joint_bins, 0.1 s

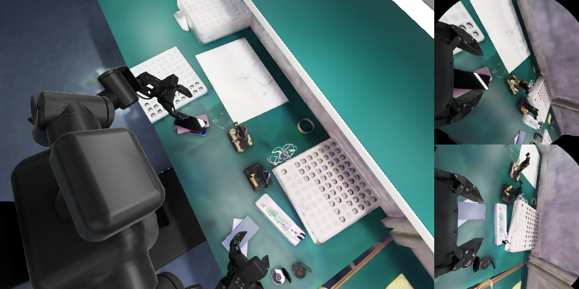R joints 48 -9 -26 -158 -3 60 31, 282 -306 132, 68 17 -71, 26 -97 1, 101. L joints 40 22 31 -145 -2 49 -55, 299 318 132, 59 -39 -71, -57 -82 -2, 101. Camera 204 -114 926, 15 27 -95, 89 -46 1

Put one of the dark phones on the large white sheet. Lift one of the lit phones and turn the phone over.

138 128 136 131 132 122 124 226 135 134 126 135 125 117 125 225
